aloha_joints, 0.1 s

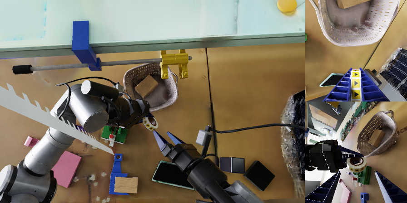R joints 4 -41 34 -140 -10 35 -13, 330 -31 181, 73 57 -37, 4 -58 -81, 79. L joints -44 33 -26 -97 68 83 15, 389 12 141, 9 -55 -83, 47 -71 52, 18. Camera 253 2 924, 24 0 -97, 0 -100 0
[-0.764, 0.572, -0.461, -1.691, 1.190, 1.441, 0.268, 0.17, 0.078, -0.718, 0.597, -2.436, -0.166, 0.605, -0.221, 0.77]

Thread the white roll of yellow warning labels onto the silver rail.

[-0.767, 0.562, -0.462, -1.679, 1.200, 1.437, 0.279, 0.00, 0.078, -0.718, 0.596, -2.434, -0.166, 0.607, -0.221, 0.77]
